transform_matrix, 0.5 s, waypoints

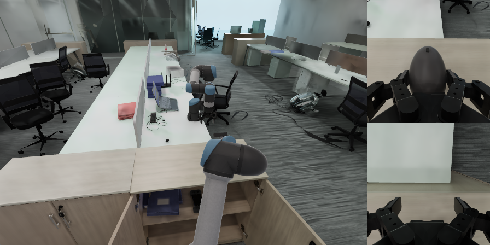R -47 -205 571, 0 0 -100, -100 -9 0, 85. L -89 -15 476, 8 -69 -72, -99 -10 0, 59. Camera 195 1022 1342, -4 -85 -53, -100 4 0
right matrix: 0.087 -0.996 0.002 -0.047 -0.996 -0.087 -0.002 -0.205 0.002 -0.002 -1.000 0.571; gripper: 0.085
left matrix: 0.073 -0.994 0.075 -0.089 -0.711 -0.105 -0.695 -0.015 0.699 -0.002 -0.715 0.476; gripper: 0.059

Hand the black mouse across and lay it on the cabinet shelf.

right matrix: 0.087 -0.996 0.002 -0.036 -0.996 -0.087 0.000 -0.242 0.001 -0.002 -1.000 0.593
left matrix: 0.070 -0.995 0.071 -0.122 -0.722 -0.099 -0.685 0.139 0.688 -0.003 -0.725 0.478; gripper: 0.019
